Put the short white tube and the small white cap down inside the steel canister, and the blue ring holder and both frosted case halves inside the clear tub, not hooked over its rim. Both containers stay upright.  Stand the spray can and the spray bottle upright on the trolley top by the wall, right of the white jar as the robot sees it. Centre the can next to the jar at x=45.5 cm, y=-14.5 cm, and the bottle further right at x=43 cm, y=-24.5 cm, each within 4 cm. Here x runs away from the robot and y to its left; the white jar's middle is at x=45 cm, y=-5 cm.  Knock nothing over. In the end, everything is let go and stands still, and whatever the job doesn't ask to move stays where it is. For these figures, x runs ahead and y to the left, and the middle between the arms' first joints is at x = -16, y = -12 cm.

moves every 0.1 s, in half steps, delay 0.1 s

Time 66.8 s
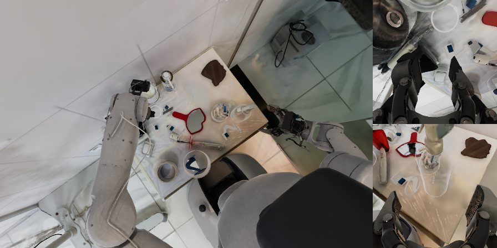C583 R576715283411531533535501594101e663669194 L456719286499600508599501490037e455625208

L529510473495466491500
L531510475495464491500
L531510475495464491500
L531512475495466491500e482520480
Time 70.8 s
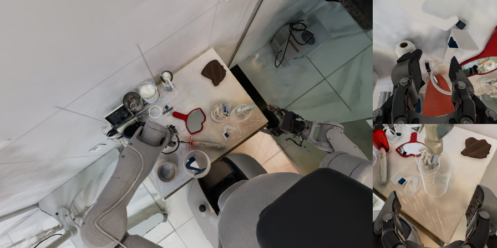C583 R576715283411531533535501594101e663669194 L484743264521598505537487592037e448634200

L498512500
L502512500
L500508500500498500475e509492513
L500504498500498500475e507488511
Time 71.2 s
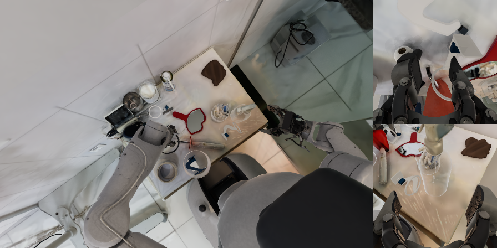C583 R576715283411531533535501594101e663669194 L484745264521598505537487592034e450633203

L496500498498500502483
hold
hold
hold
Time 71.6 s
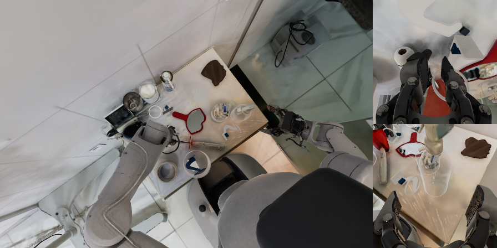C583 R576715283411531533535501594101e663669194 L483745264521598504537488592013e451631204

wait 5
L496476502
L490450503
L471428491496498502500
L456420477489498505500
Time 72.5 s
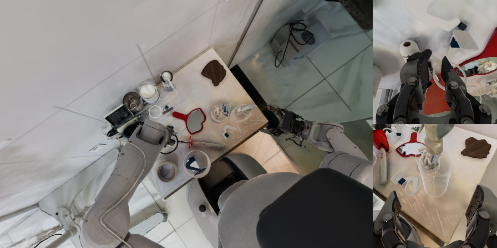C583 R576715283411531533535501594101e663669194 L481739263520598503537490593013e450628203

L462446480491498505525e511438495
L477478490496498504525e519452510
L486496484494500503517
L487496489496500504500
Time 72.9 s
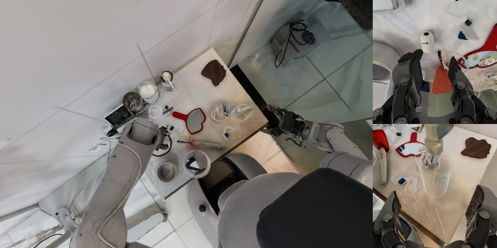C583 R576715283411531533535501594101e663669194 L476730260518598497535496594036e451618201

L487494491496500504500e517476512
L487494491e522470516
L487496493496500504500
L492498495
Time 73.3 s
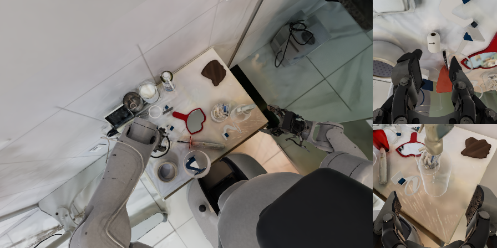C583 R576715283411531533535501594101e663669194 L473729258517598495535499594037e454614203

hold
hold
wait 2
L502520498
L504540496
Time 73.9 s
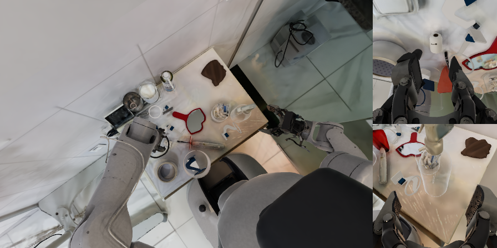C583 R576715283411531533535501594101e663669194 L473730258516599494535500594037e455614204

L507550495
L505546494e512520523
L504538496e514512522
L500526496
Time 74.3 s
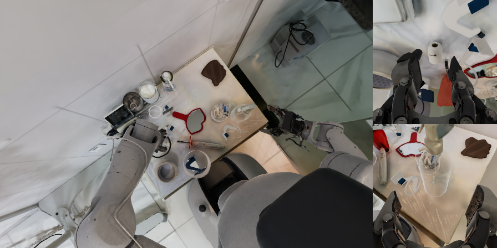C583 R576715283411531533535501594101e663669194 L474738257516598494535500594037e455618207

L500522498
L500520500
L502520498
L502518498
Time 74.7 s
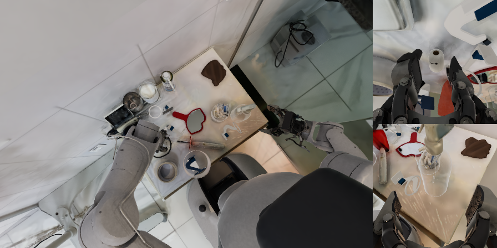C583 R576715283411531533535501594101e663669194 L474742257516598494535500594037e457620209

L502516498e509504511
L500514498e511502511
L500512498
L500506500500498500475
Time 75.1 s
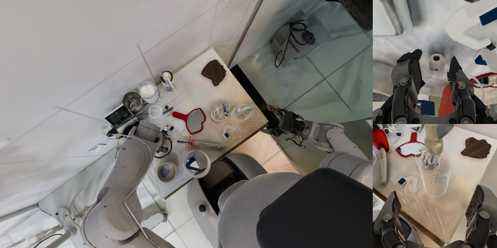C583 R576715283411531533535501594101e663669194 L474745257516598494535500594037e458621210

L500504500500500500475
L500502500500500500483
L500502500500500500490
L500502500500500500490
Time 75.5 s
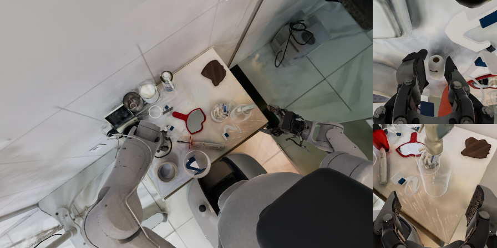C583 R576715283411531533535501594101e663669194 L474745257516598494534500594024e458620210

L500502500500500500490
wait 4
L500472498
L500446498
L495424512504510500490
L492420519508520503490
L483436524512530505490
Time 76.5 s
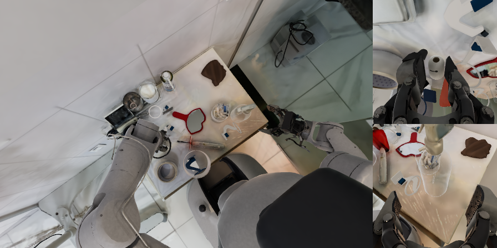C583 R576715283411531533535501594101e663669194 L474735257515599494539500592024e458614208

L481456526512536505490
L479466524511538507490
L479466526511538507490
L479466526511538507490
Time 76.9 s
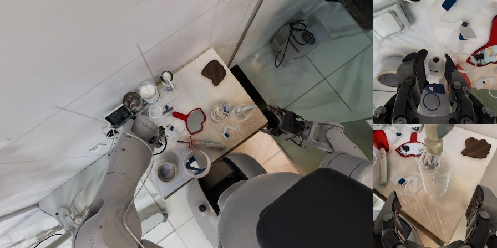C583 R576715283411531533535501594101e663669194 L470727262511599499561494579024e460608207

L477466526511538507490
L477466526511536507490
L477466526511536507490e499486490
L479466526511538507490e497490488
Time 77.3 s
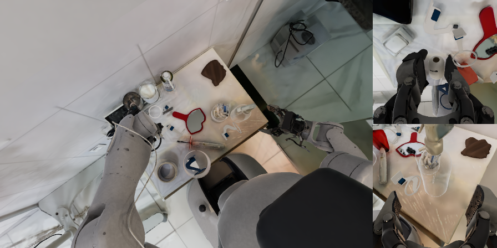C583 R576715283411531533535501594101e663669194 L466721267507600504581492558024e462603206

L481464528512538505490
L481464528511536507490
L477464528511536507490
L477466526511538507490
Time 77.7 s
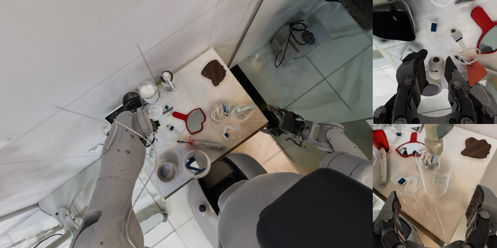C583 R576715283411531533535501594101e663669194 L463714273505599511594492533024e462601204

L475466526511536507490
L477470526511536507490e489498487
L475474528511536507490e487504489
L479482530512536505490
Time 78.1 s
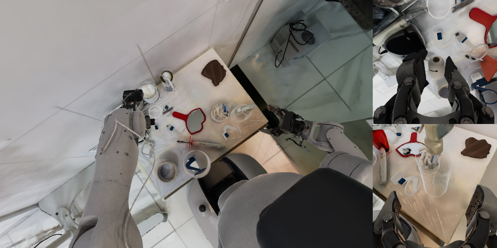C583 R576715283411531533535501594101e663669194 L458708278503598517600496505024e462600203

L477488532512536505490
L472496533511536507490
L470504533511536507490
L472508533511536507490
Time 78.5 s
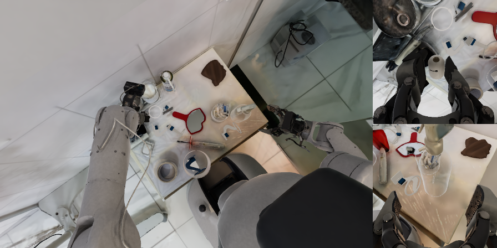C583 R576715283411531533535501594101e663669194 L454706285505597524597500478024e461602204

L470508533511536507490e485534509
L470508533509536507490e485538509
L474508536512536505490
L474506536512536505490
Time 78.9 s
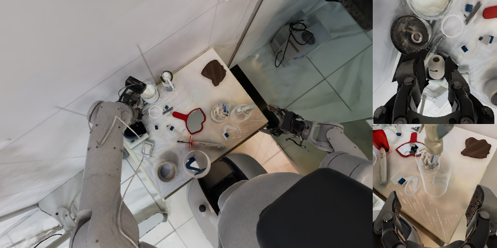C583 R576715283411531533535501594101e663669194 L448708291508595530588508452024e459608206

L477506532510534505490
L484504522508520505490
L486504519506516503490
L488502519506518503490
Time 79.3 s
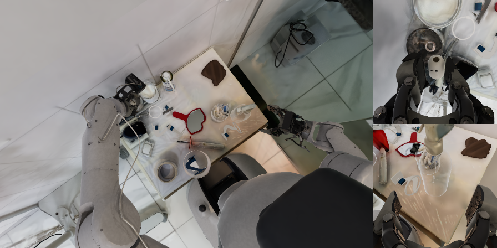C583 R576715283411531533535501594101e663669194 L445709297512593534576513436024e458614208

L486502519506516503490
L493502513504514502490
L493502511504510502490
L493502511504510502490
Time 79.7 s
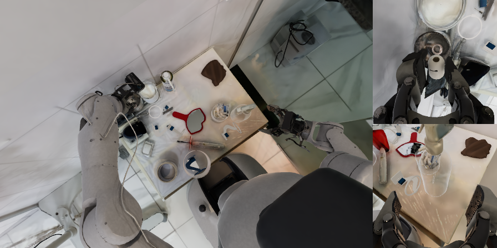C583 R576715283411531533535501594101e663669194 L442710300514593535568517429024e459618210

L493502513504512502490
L493502513504512502490
L497500508502508500490
hold
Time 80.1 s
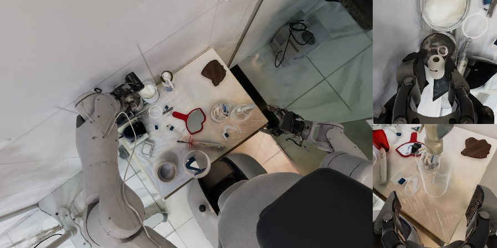C583 R576715283411531533535501594101e663669194 L441710302516592536562519424024e459621212

hold
hold
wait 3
L502516504
L501534506
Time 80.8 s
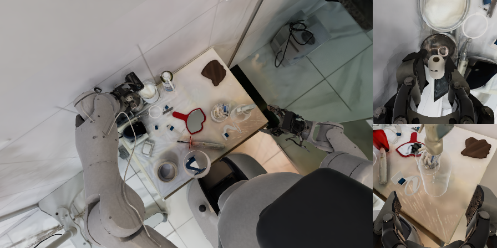C583 R576715283411531533535501594101e663669194 L441711302516592536561520423024e459622212

L504546504
L504542504
L502534504
L502526504
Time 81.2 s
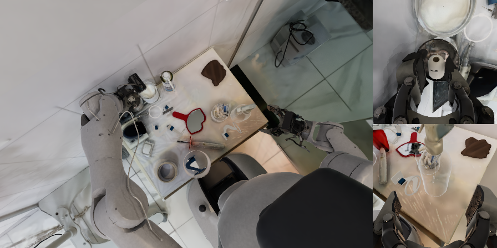C583 R576715283411531533535501594101e663669194 L442718303516592536561519423024e460627214

L500520502
L500518502
L500516502
L500516502
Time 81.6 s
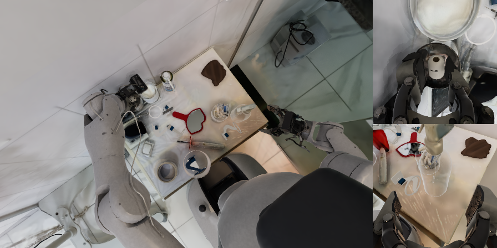C583 R576715283411531533535501594101e663669194 L442722304516592536561519423024e461631215

L498514502
L498512502
L498510502
L496506502500498502514
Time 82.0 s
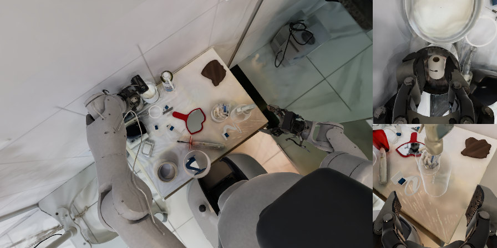C583 R576715283411531533535501594101e663669194 L442724304517592536561519423024e461633216

L496502500
L496500502
L496500502502500500496
L496500502
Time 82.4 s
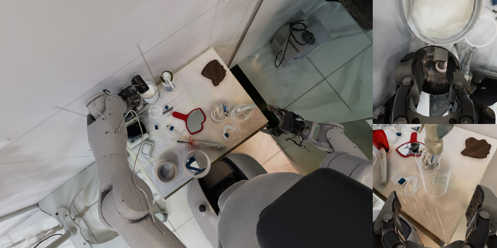C583 R576715283411531533535501594101e663669194 L443725304516592536561519423028e462633216

L494500501
L494500499
L496500500
L496500500
L496500500
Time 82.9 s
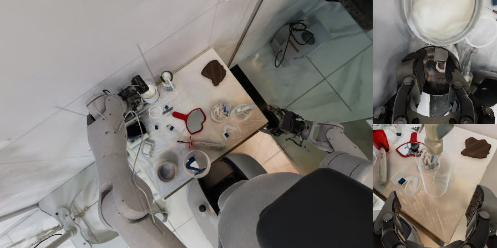C583 R576715283411531533535501594101e663669194 L443725304516592536561519423025e461633216

hold
hold
L496498500
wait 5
L496474498
L495450493
L500418480
L505402468
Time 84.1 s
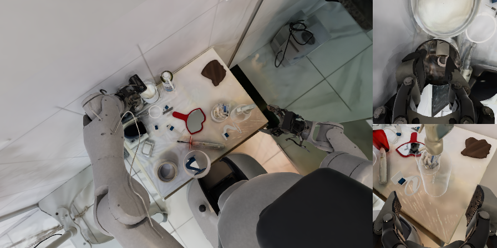C583 R576715283411531533535501594101e663669194 L441719303515592536562520424025e460627214

L515424455500500500540
L523458450500502500540
L529484449496502498540e479460452
L520486460498502498540e482474460
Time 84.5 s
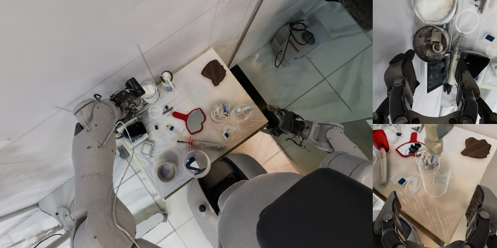C583 R576715283411531533535501594101e663669194 L442706294514592537562521424062e456613205

L521486472500502496540
L516490484500502498539
L514494485498502498523
L514496483498502498510
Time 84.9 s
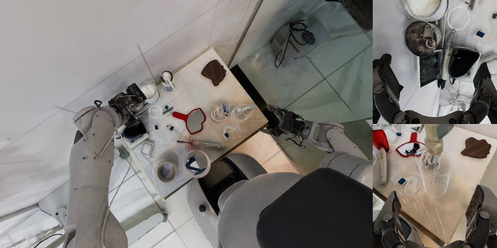C583 R576715283411531533535501594101e663669194 L444704290515592537562520424114e453609199

L512496483
L512496485
L512496485
L512496483
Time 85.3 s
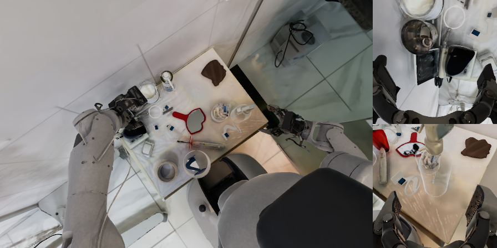C583 R576715283411531533535501594101e663669194 L445703287515592537562520424120e453607196

L512496485
L509498491
L506500497
L506502499
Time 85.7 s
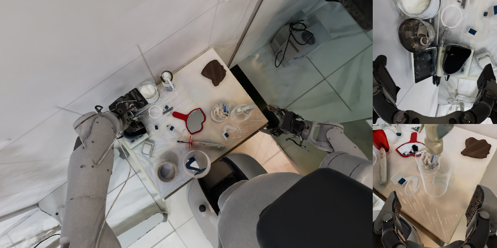C583 R576715283411531533535501594101e663669194 L446702285515592537562520424120e453605195

L506502499
L506502499
L508504497
L506502499
L506502499
hold
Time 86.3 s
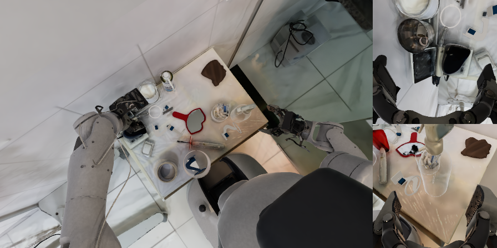C583 R576715283411531533535501594101e663669194 L446702285516592536562520424120e453605195

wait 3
R483506506
R467514513
R448516517
R442518520e499544546
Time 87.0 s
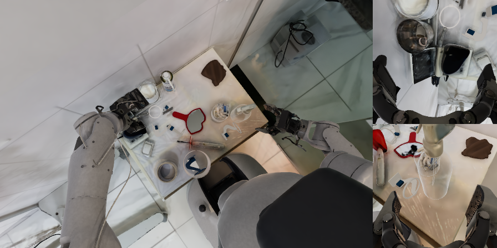C583 R572717284411532533535501594101e663673196 L447702285516592536561519424120e453605195

R442514520e497544546
R444514516
R452510515
R460508514
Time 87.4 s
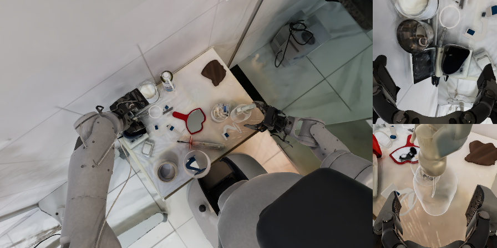C583 R561721288411532533535501594101e661681204 L447702285516592536561519424120e453605195

R473506511
R483502506
R492502503502500500460
R498500502502500500460
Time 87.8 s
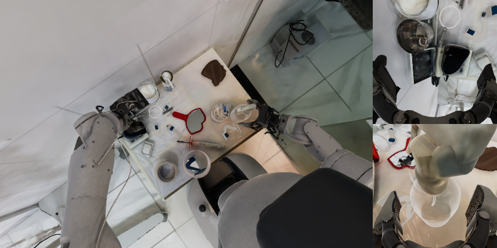C583 R556722290411531533535500594095e659685207 L447702285516592536561519424120e453605195

R500500500500500500462
R500500500500500500479
R500500500500500500481
R500500500500500500481
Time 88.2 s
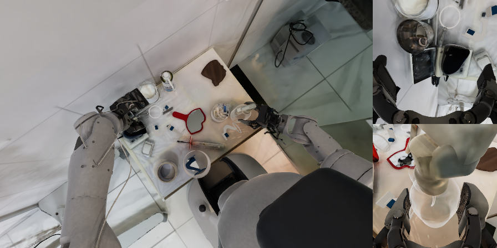C583 R556722290411531533535500594071e660685207 L447702285516592536561519424120e453605195

R500500500500500500481
R502472496
R505446490
R507434489
R509440491
R507466495
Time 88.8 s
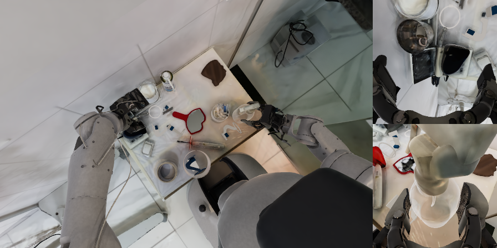C583 R557712288411531533535500594071e661682205 L447702285516592536561519424120e453605195

R502488498
hold
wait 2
R510498523500504500490
R519496546500508500490
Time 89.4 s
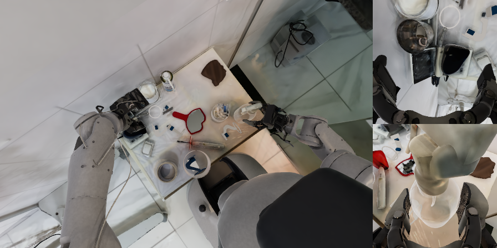C583 R558710288411531533535500594071e662681205 L447702285516592536561519424120e453605195

R519494566502510500490
R517494574502512500490
R512494564502510500490
R494494560502508500490
